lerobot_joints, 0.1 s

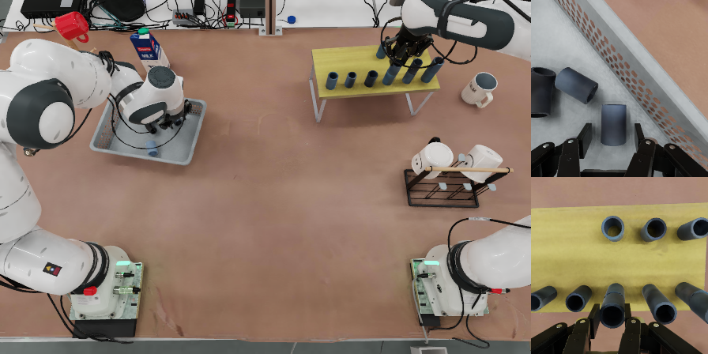R joints 13 12 1 -107 0 120 10, 592 -376 265, 2 0 -100, 7 -100 0, 32. L joints -22 28 3 -129 38 160 -95, 532 363 19, 20 16 -97, 65 -76 1, 54. Camera -91 18 1046, 36 1 -93, 0 -100 -1
{"right_j1.pos": 13.0, "right_j2.pos": 11.6, "right_j3.pos": 1.3, "right_j4.pos": -107.3, "right_j5.pos": 0.5, "right_j6.pos": 119.7, "right_j7.pos": 10.4, "right_grip.pos": 37, "left_j1.pos": -21.9, "left_j2.pos": 27.5, "left_j3.pos": 2.8, "left_j4.pos": -129.0, "left_j5.pos": 37.7, "left_j6.pos": 160.3, "left_j7.pos": -94.8, "left_grip.pos": 61}

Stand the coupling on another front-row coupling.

{"right_j1.pos": 13.0, "right_j2.pos": 11.6, "right_j3.pos": 1.3, "right_j4.pos": -107.3, "right_j5.pos": 0.5, "right_j6.pos": 119.7, "right_j7.pos": 10.4, "right_grip.pos": 55, "left_j1.pos": -21.9, "left_j2.pos": 27.5, "left_j3.pos": 2.8, "left_j4.pos": -129.0, "left_j5.pos": 37.7, "left_j6.pos": 160.3, "left_j7.pos": -94.8, "left_grip.pos": 16}
